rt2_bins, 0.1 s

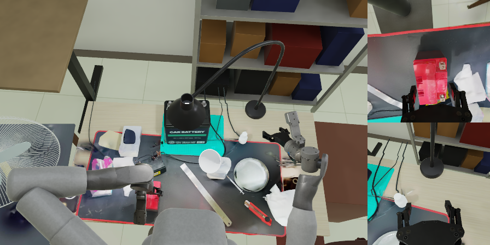R 559 -331 136, 71 27 -66, 31 -95 -5, 72. L 261 171 100, -1 0 -100, 3 100 0, 70. Camera 29 24 1251, 44 3 -90, 7 -100 1

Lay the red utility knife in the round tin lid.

0 121 129 124 130 141 134 0 128 130 133 126 130 132 5
